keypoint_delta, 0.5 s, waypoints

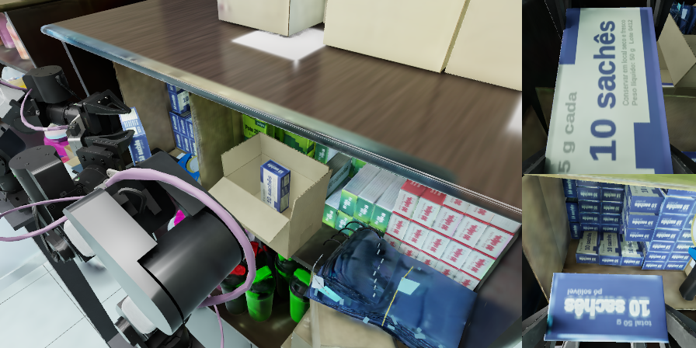R -243 367 506, 32 3 95, 3 100 -4, 62. L -279 370 596, 94 -1 -33, 0 100 -3, 63. Camera 611, -1 65 76, 100 1 0

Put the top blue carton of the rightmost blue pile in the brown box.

R499501500502502499502494501 L500501500499528499499474502
